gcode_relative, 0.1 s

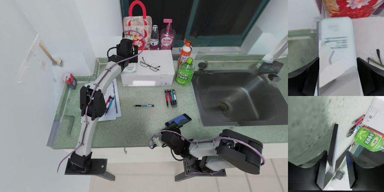R 223 -163 34, 80 17 -58, 52 28 81, 38. L 623 111 189, 87 -2 -49, -3 -100 -2, 73. Camera -115 4 920, 52 1 -85, 1 -100 0

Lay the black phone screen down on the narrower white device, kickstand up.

T1 G91 G1 X0.3 Y1.2 Z0.9 A0.6 B0.0 C-0.1 S33.3
T2 G91 G1 X0.0 Y0.0 Z0.0 A0.0 B0.0 C0.0 S58.0
